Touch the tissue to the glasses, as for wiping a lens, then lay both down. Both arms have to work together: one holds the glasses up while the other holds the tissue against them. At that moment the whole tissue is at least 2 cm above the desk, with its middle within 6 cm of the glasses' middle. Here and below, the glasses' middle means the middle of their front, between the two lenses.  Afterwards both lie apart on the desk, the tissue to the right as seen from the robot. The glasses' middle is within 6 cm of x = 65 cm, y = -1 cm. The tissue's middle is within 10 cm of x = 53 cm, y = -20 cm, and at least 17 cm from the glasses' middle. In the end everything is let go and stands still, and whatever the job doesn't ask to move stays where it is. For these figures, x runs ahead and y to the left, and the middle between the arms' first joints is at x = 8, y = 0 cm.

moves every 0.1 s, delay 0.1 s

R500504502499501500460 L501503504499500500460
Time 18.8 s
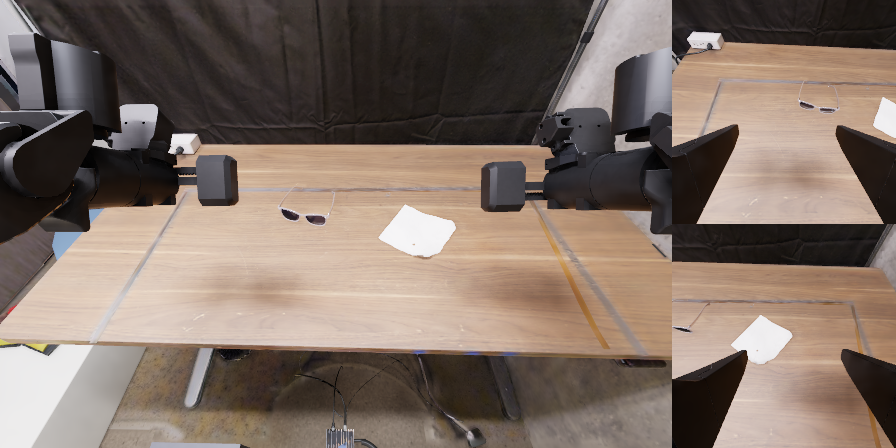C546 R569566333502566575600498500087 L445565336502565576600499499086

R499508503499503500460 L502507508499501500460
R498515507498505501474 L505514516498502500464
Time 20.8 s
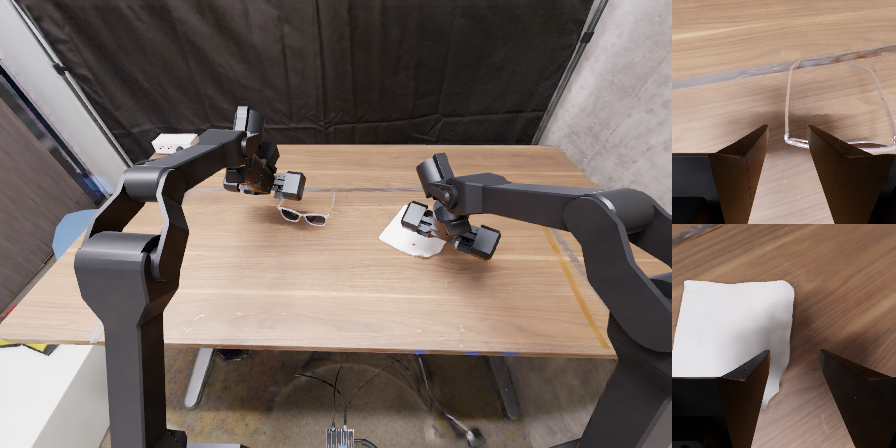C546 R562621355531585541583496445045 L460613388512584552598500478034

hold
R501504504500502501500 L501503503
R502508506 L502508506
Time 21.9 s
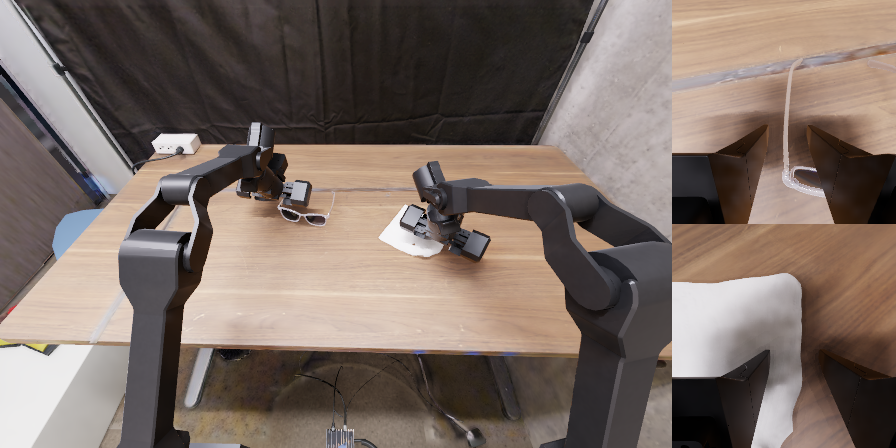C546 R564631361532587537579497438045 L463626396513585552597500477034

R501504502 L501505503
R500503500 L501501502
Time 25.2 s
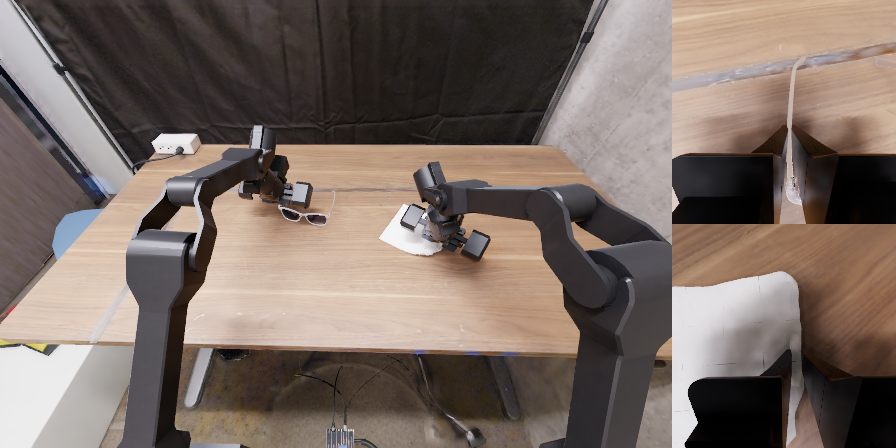C546 R564631362533586538578498438007 L463627396513585552597500477001

R500501499499500500494
hold
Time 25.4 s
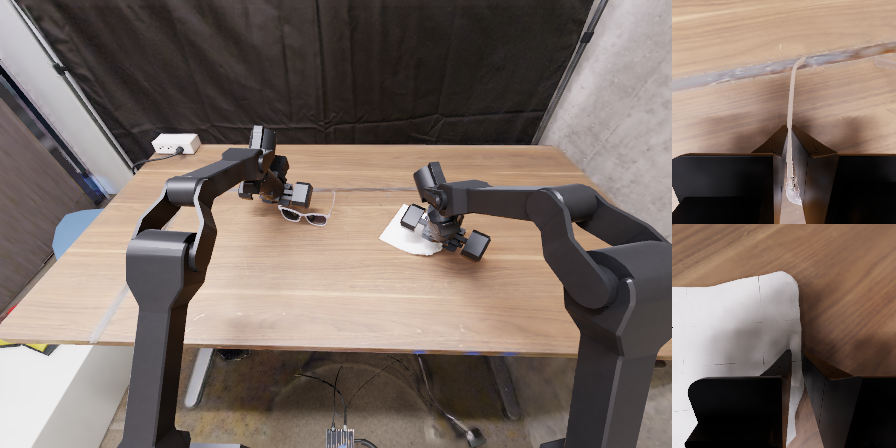C546 R564631362533586538578498438007 L463627396513585552597500477001

hold
hold
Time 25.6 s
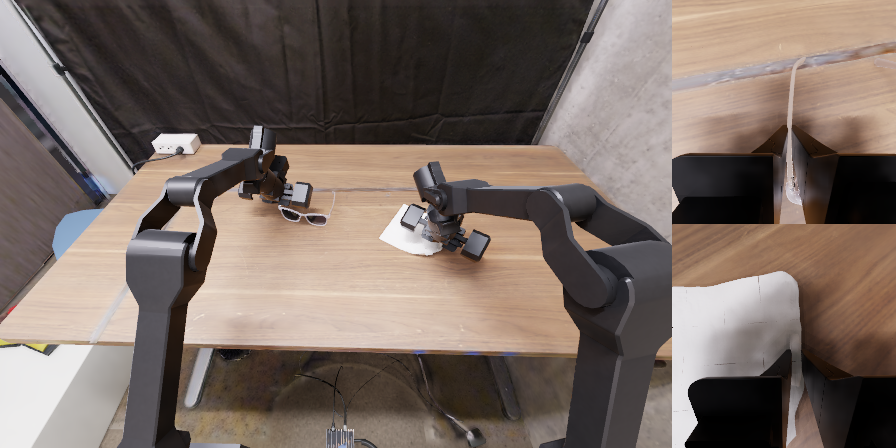C546 R564631362533586538578497438007 L463627396513585552597500476001

hold
R498497498500497500494 L501495499
R496492497500495499494 L503489499500501499499
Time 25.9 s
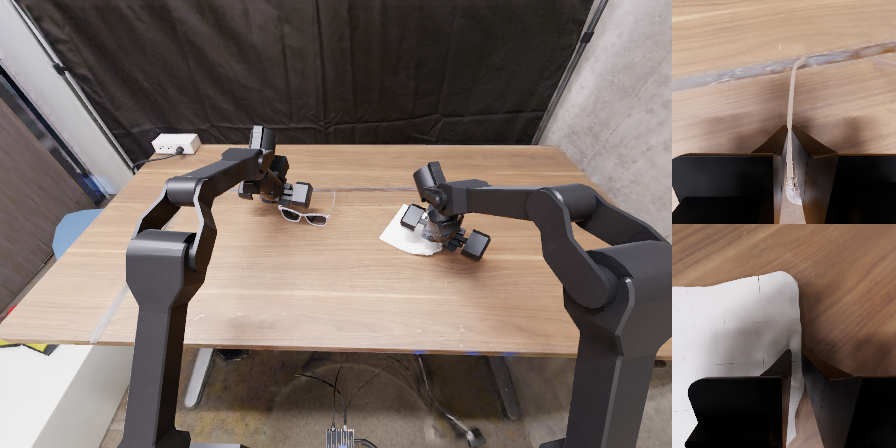C546 R564631362533586538579497438007 L463627396513585552597500476001

R491482492500488498494 L505483498500503499499
R485473489501482497494 L506478497501504499499
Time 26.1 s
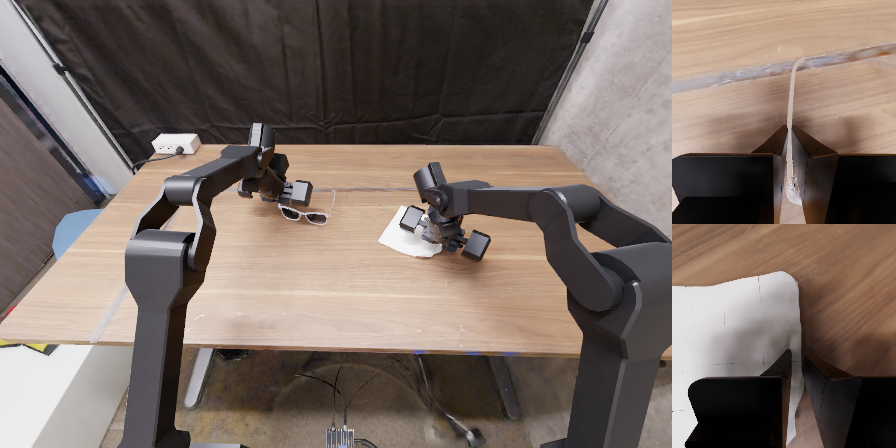C546 R563629360531587539583496444007 L464624396514585551597499475001

R477467481502476496494 L507476496501504499499
R470467476502472495494 L506477497500503498499
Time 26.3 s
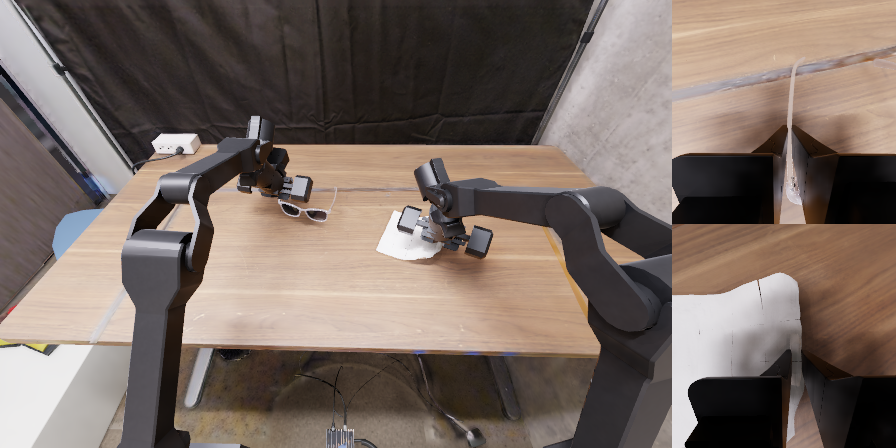C546 R559623356526586544591495458007 L465619396516584552596498472001

R464468472502469495494 L506477496500503498499
R463469471502469494494 L506476496501504499499
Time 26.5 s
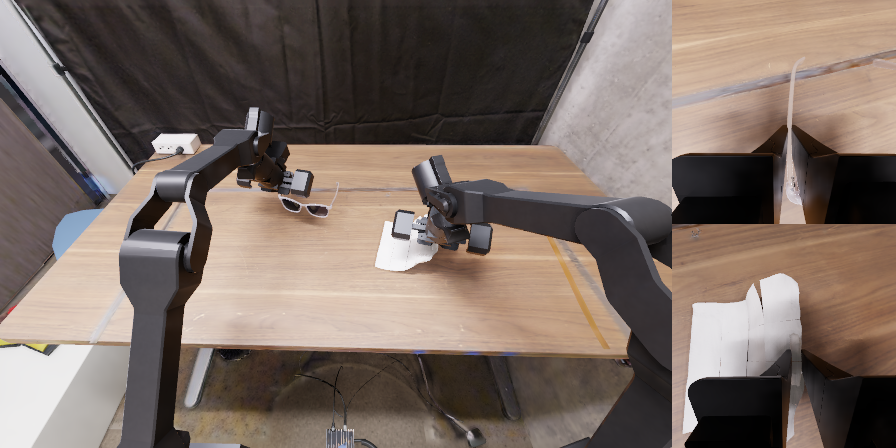C546 R551617351518585550597492479007 L466615395519584551596497471001

R464470471502470494494 L507478496500504499499
R464470470502469494494 L509478495500504498499
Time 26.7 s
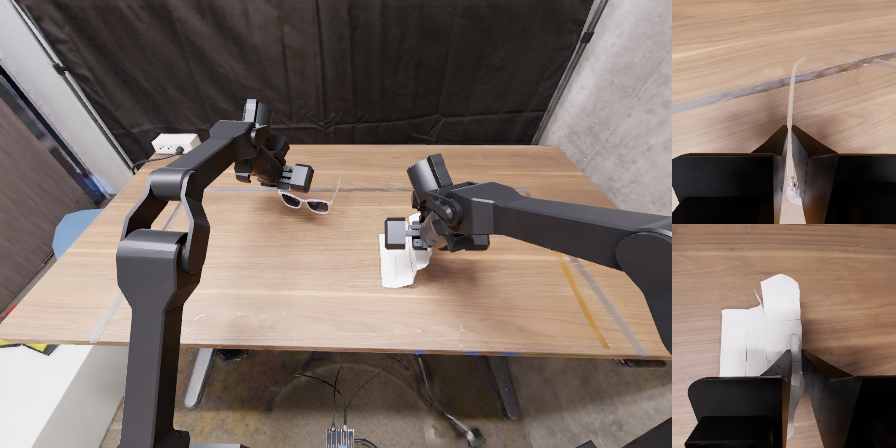C546 R544611345510584554599489500007 L467610395521583551595496468001

R463469469501469495494 L512480493500505498499
R463469470502469495494 L514482492501505498499
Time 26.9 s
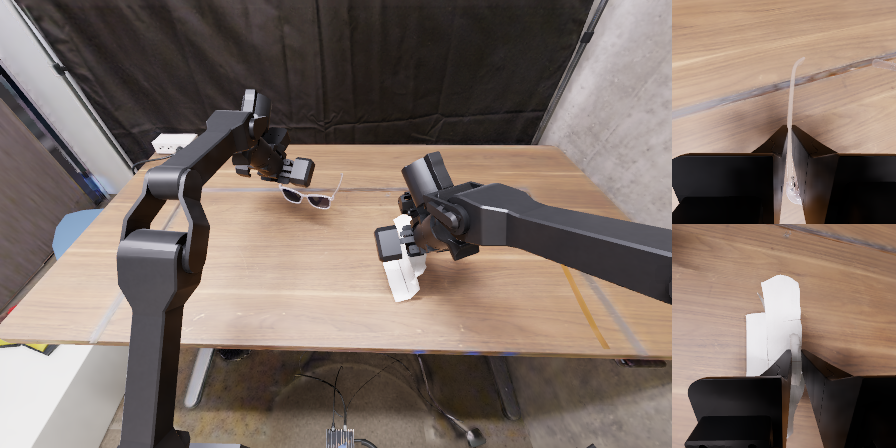C546 R538607340503584555598486516007 L468607394523583551594495466001

R463470470502469495494 L524482487501507497499
R462469470502469495494 L531483482501509496499
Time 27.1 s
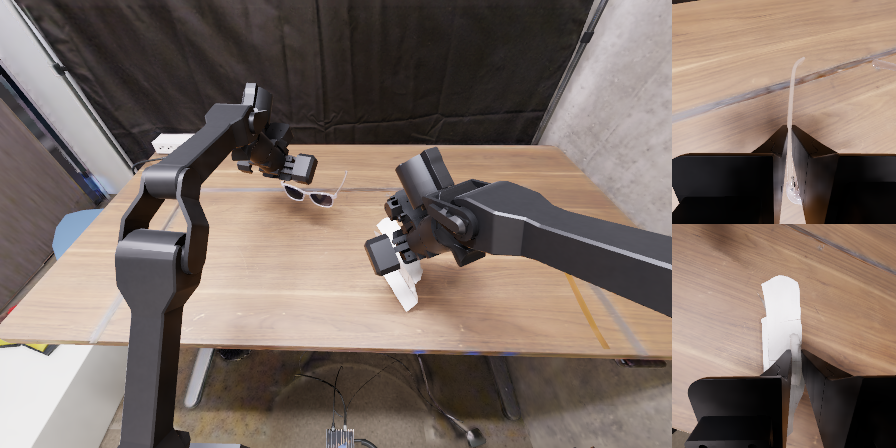C546 R529600333491583555589483542007 L473602391527582550592493461001

R463469478502470495494 L541485476501511496499
R464468486502472495494 L545485473501512495499
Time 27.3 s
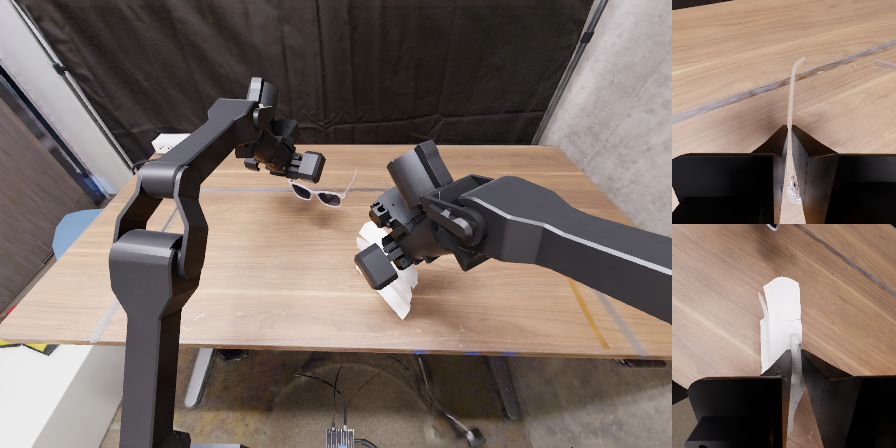C546 R524596328484584553581480556007 L478600388532581549590491457001

R465469499502474496494 L545486473501512495499
R467470508502476496494 L541486475501511495499
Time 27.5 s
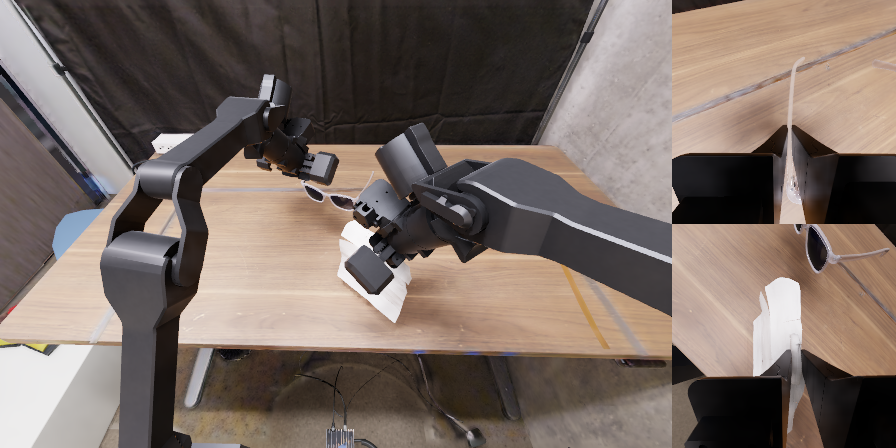C546 R516590326477584549568478570007 L488597383539580547585489449001

R473475511501481497494 L532490480501509497499
R477478510501484497494 L527492483501508497499
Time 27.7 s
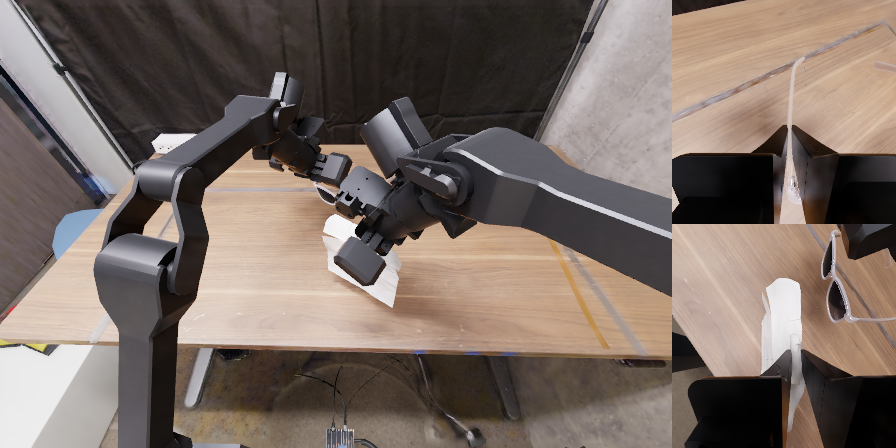C546 R510585328471584545555476580007 L495594378544578544581486443001

R484485507501490499494 L518494489500505498499
R490489505501494500494 L512496493500503499499
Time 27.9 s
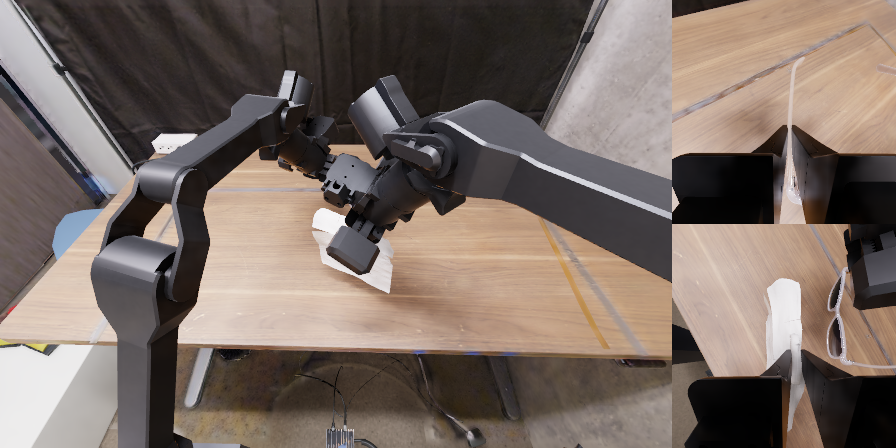C546 R506582330468585542547475585007 L500593375548577543578485439001

R496494503 L505498497
R499496501 L502501498
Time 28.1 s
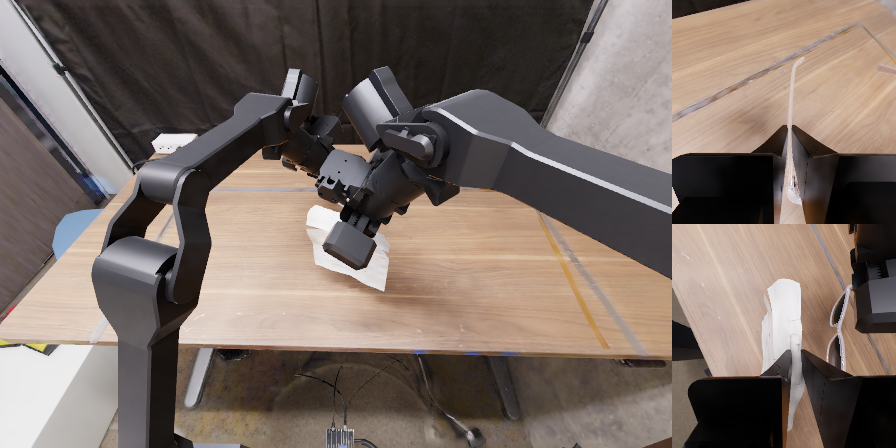C546 R504581331467585541544475586007 L502592374549576542577485438001

R500497500
R500497501
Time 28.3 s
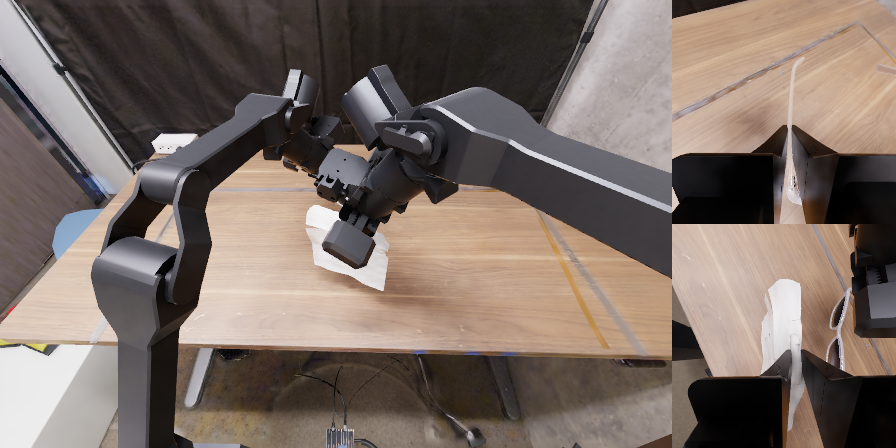C546 R504581331467585541544475587007 L503592374549576542577485437001

R500496500
R500497500
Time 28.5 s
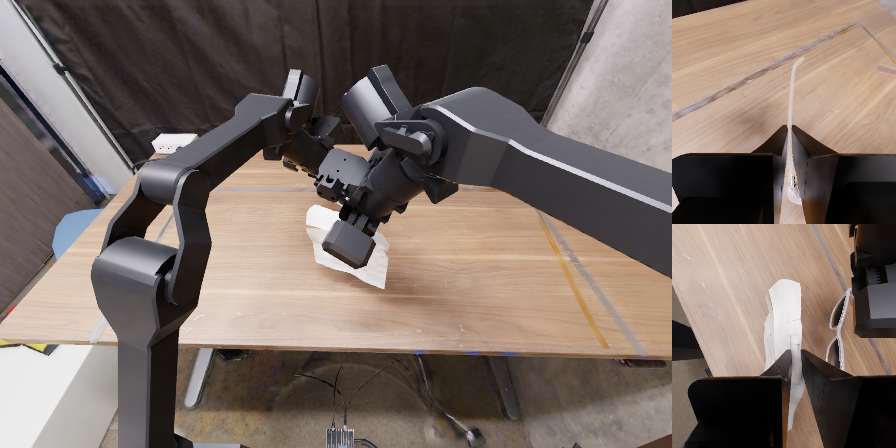C546 R504580331467585541544475587007 L503592374549576542577485437001

R501498500
R501498501
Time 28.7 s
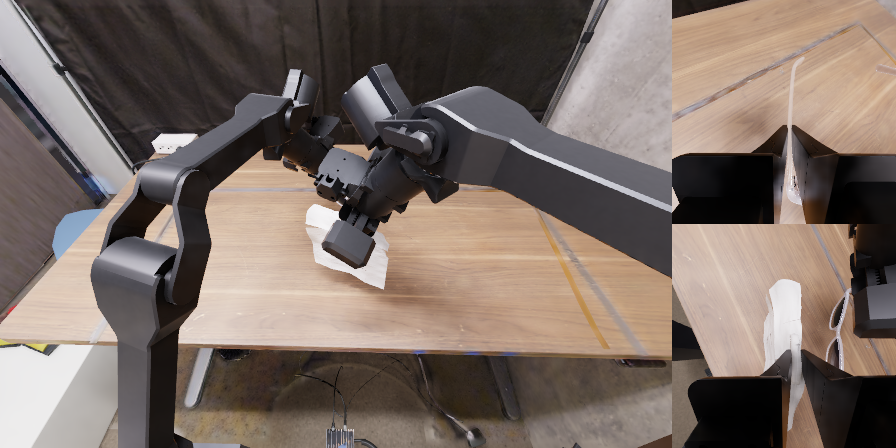C546 R504580331466585541544475587007 L503592374549576542577485437001

hold
hold
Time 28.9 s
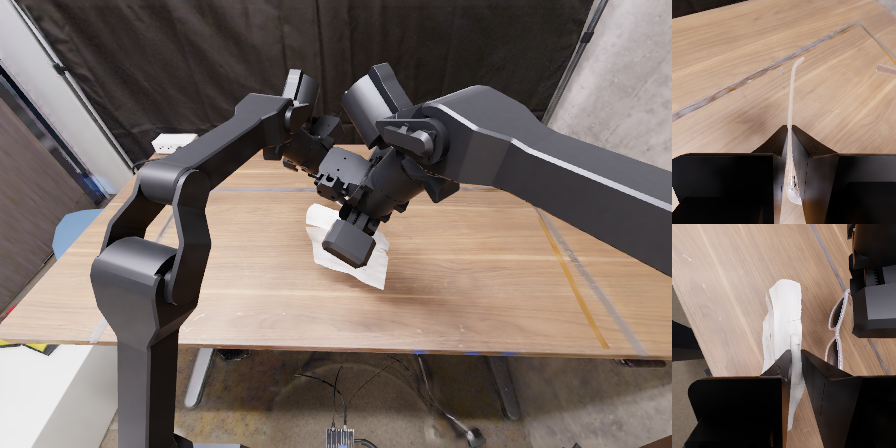C546 R504580331466585541544475586007 L503592374549576542577485437001

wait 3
R502500504
R505500507
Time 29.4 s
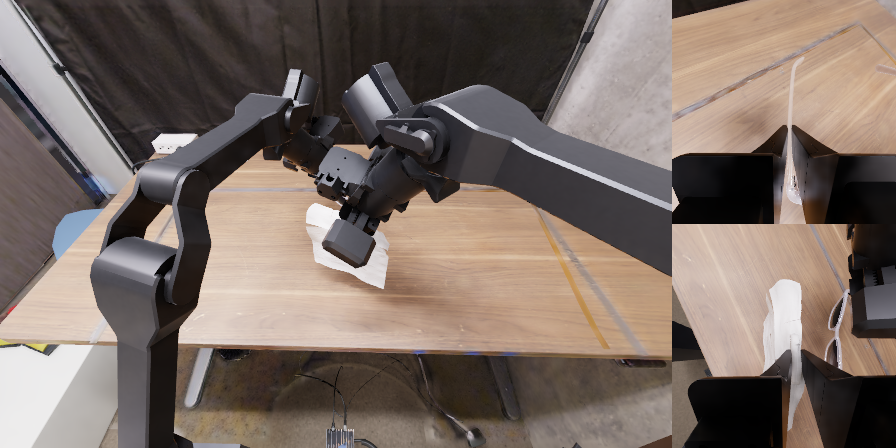C546 R504580331466584542544475586007 L503592374549576542577485437001

R511500516
R514500521
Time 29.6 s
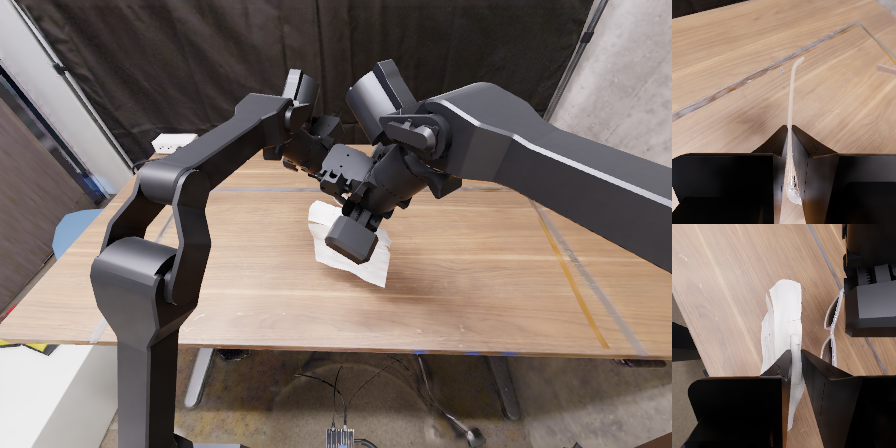C546 R506580334466584541544475586007 L503592374549576542577485437001

R515500523
R513499522
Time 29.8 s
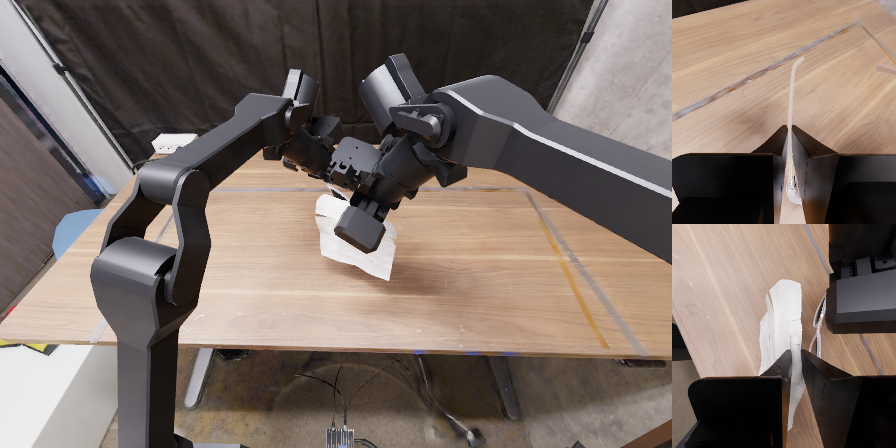C546 R509579339466584542544475586007 L503592374549576542577485437001

R508501519
R504500516
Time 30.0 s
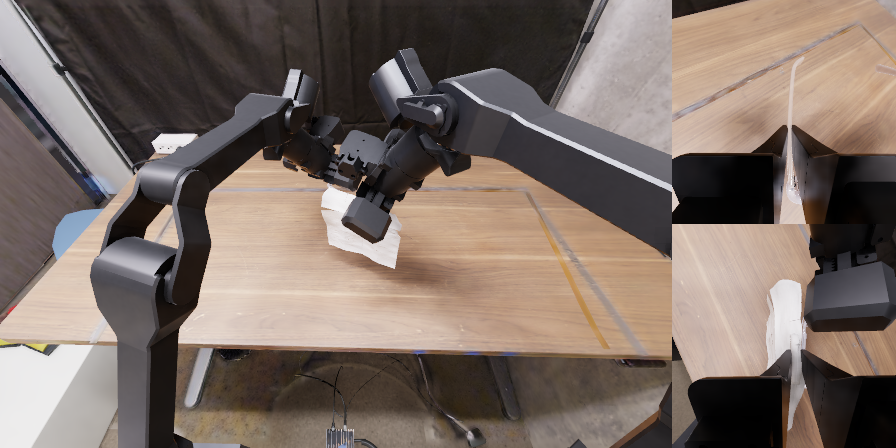C546 R511579342466584541544475586007 L503592374549576542577485437001

R501500515
R501499516
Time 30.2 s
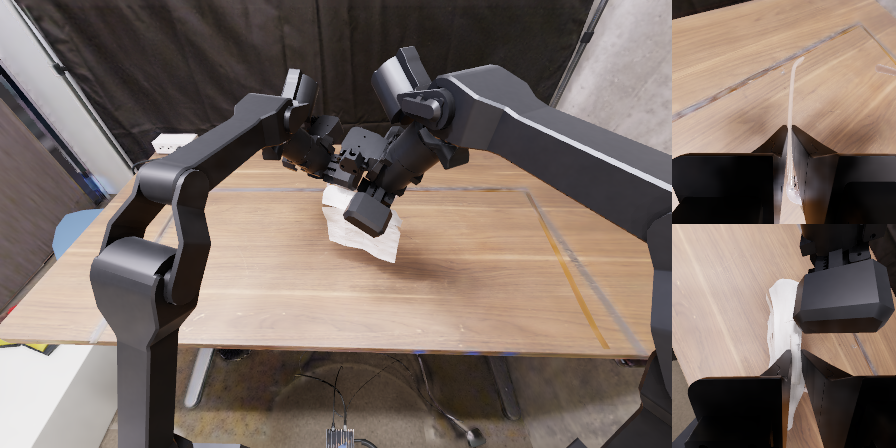C546 R511580345466585540543477587007 L502592374549576542577485438001

R501499514
R499500510
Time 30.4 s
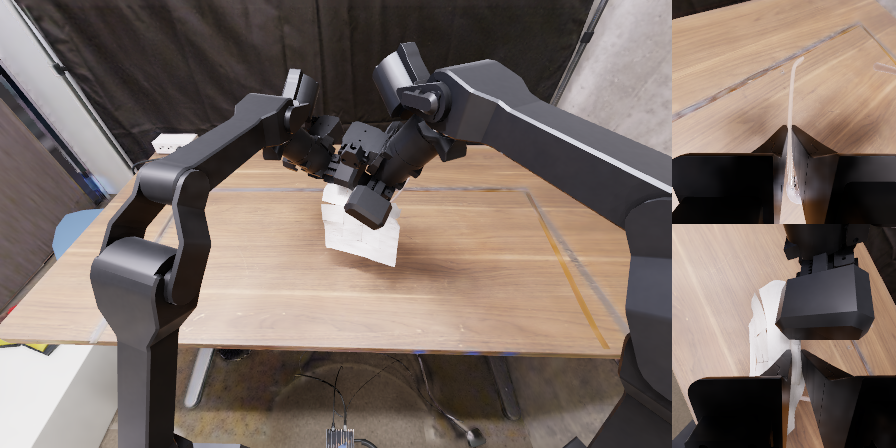C546 R512579349466585541544476586007 L502592374549576542577485438001

R500500506
R500500503
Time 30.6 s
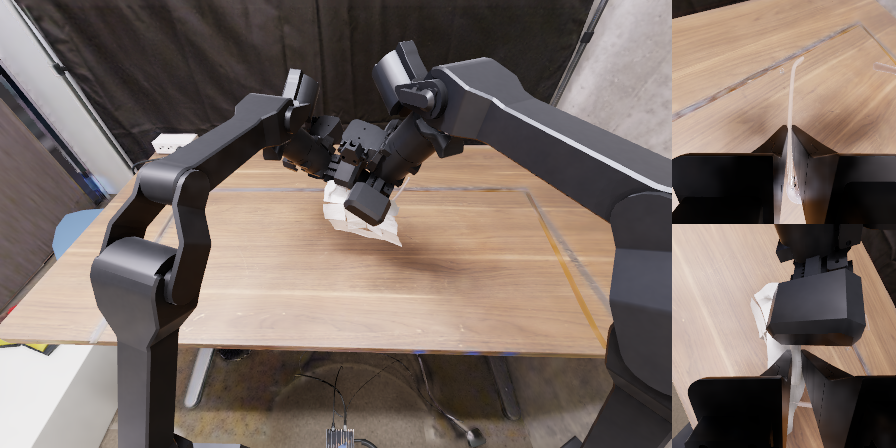C546 R511579350466585541544476587007 L502592374549576542577485438001

hold
hold
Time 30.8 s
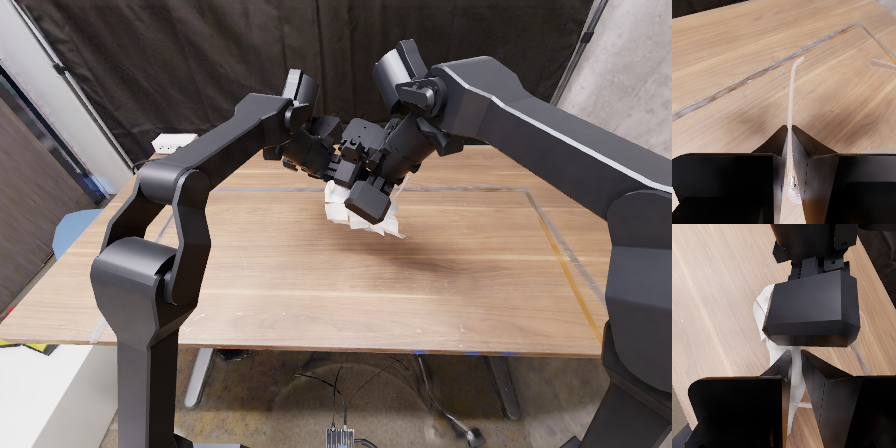C546 R511579350466585541544476587007 L503592374549576542577485438001

hold
hold
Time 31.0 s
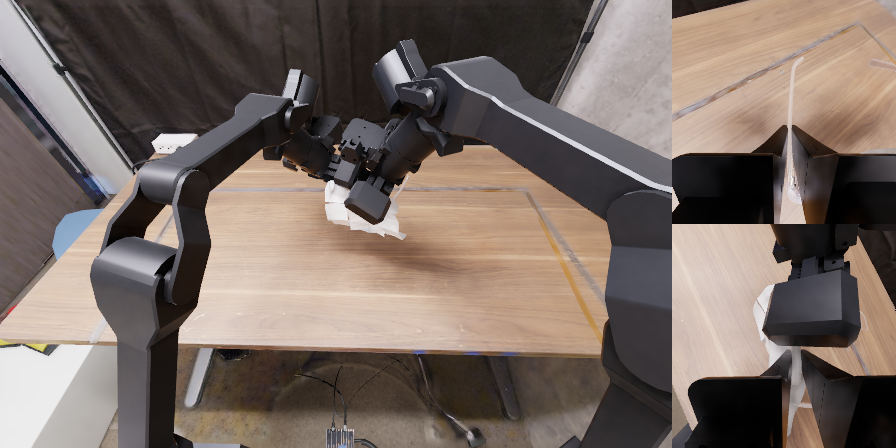C546 R511580350466585541544476587007 L503592374549576542577485438001

hold
hold
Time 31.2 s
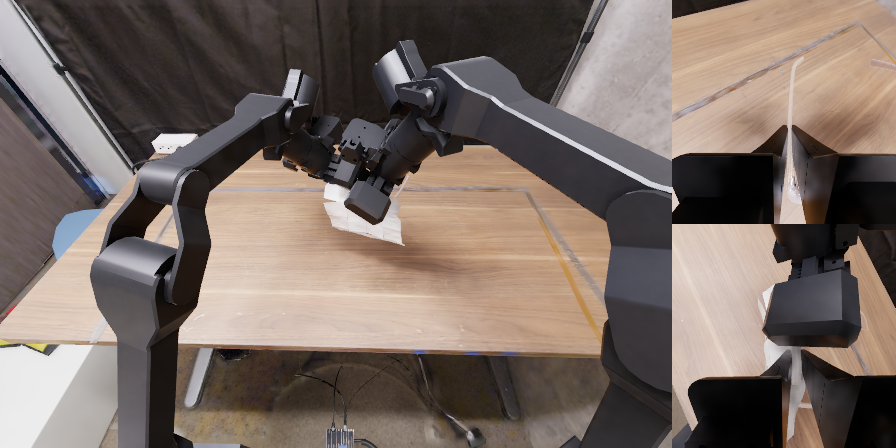C546 R511580350466585541544476587007 L503592374549576542577485438001

hold
hold
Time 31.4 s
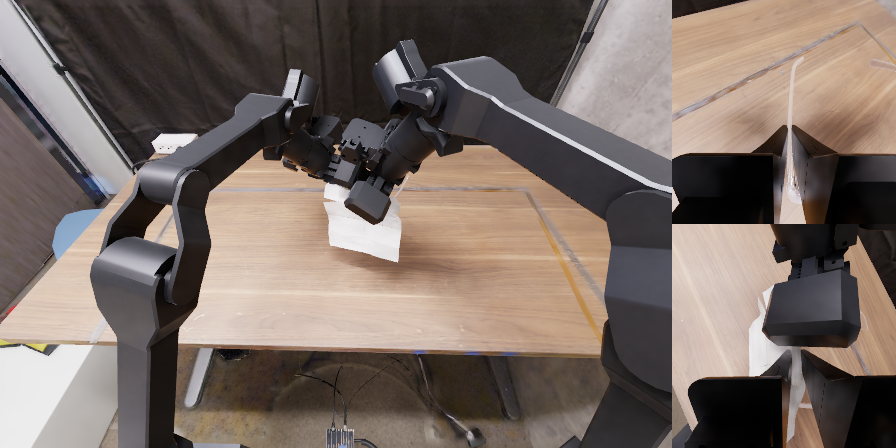C546 R511580350466585541544476587007 L503592374549576542577485438001

hold
hold
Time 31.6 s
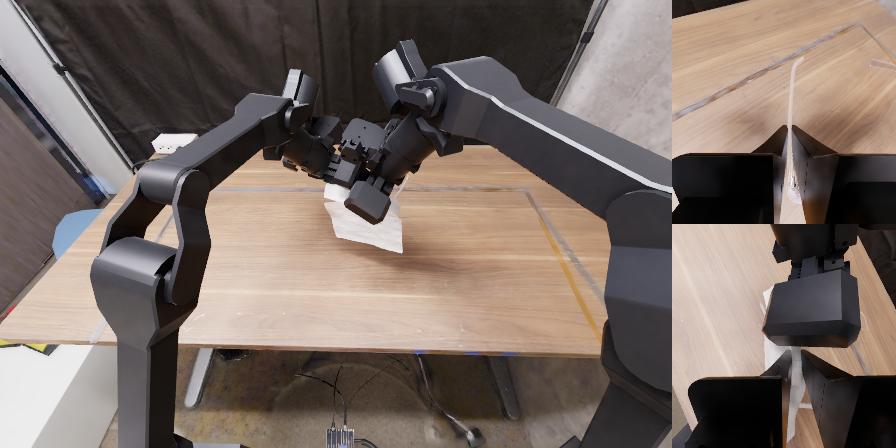C546 R511580350466585541544476587007 L503592374549576542577485438001

hold
hold
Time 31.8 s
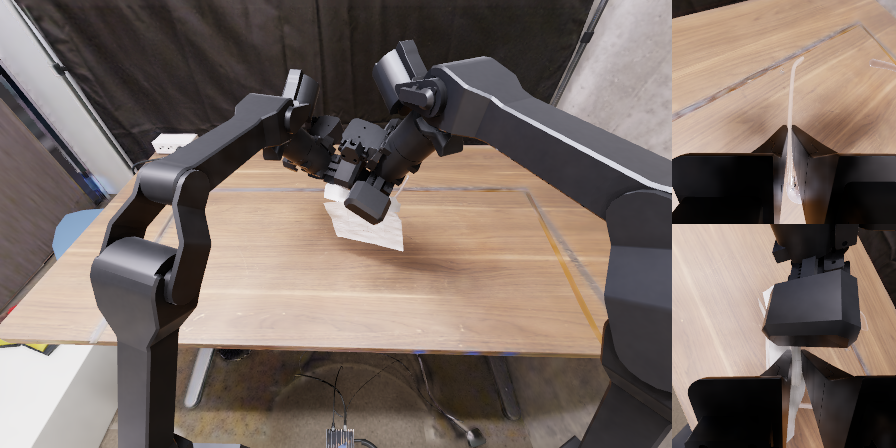C546 R511580350466585541544476587007 L503592374549576542577485438001

hold
hold
